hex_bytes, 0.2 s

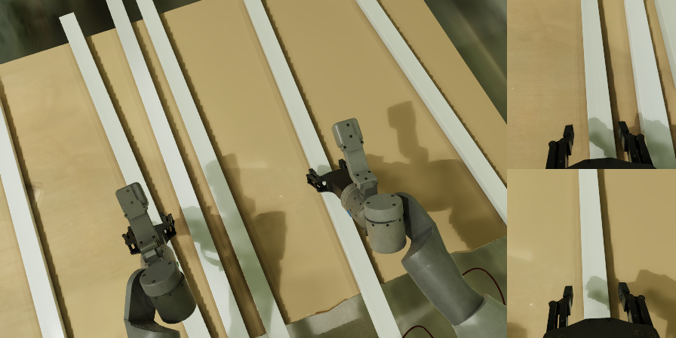R 149 951 413, -22 71 67, 95 0 31, 58. L -203 951 297, -30 71 64, 90 0 43, 56. Camera 1008, 0 92 40, 100 0 0

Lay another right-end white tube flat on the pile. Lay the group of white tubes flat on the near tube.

7D480782680080080032C7D281882E80080080037F
